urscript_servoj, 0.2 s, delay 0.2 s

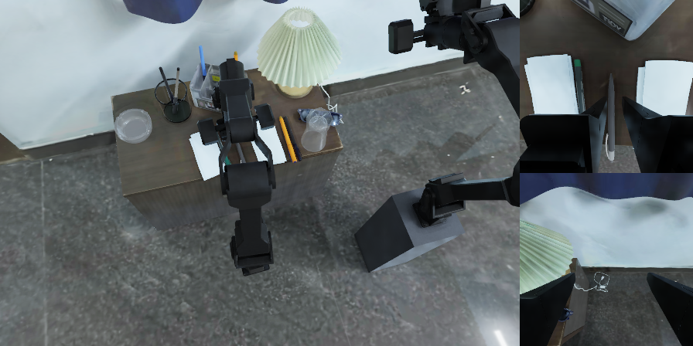R joints 0 70 75 -44 1 -1, 353 -232 284, 77 -2 -64, 0 -100 2, 86. L joints -8 97 62 -44 -1 -10, 326 192 40, 18 0 -98, 4 -100 1, 18. Camera -165 266 900, 39 -11 -91, -26 -97 1
servoj([-0.0030, 1.2223, 1.3052, -0.7758, 0.0165, -0.0114]) # right
rq_move(1) # right
servoj([-0.1334, 1.6956, 1.0768, -0.7733, -0.0223, -0.1670]) # left
rq_move(202) # left

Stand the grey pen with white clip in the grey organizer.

servoj([-0.1305, 1.7404, 1.0624, -0.7184, -0.0236, -0.1665]) # left
rq_move(200) # left
